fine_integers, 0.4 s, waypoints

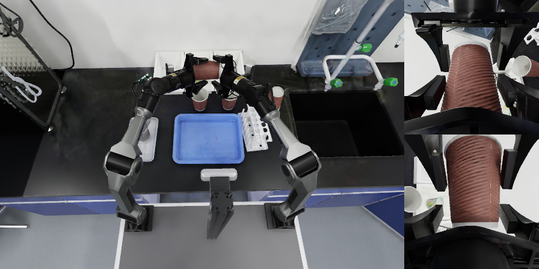R 480 -30 376, 77 54 -33, 42 -5 90, 85. L 466 16 389, 60 -74 -30, -41 4 -91, 75. Camera -144 33 1047, 46 -1 -89, -2 -100 0
48049,-3034,37626,13406,18578,15338,8518,46574,1565,38865,-11155,20903,-17082,7468

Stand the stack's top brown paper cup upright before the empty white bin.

45886,-4447,38146,13398,18664,15323,8582,45853,3232,38132,-11249,21107,-16543,7358
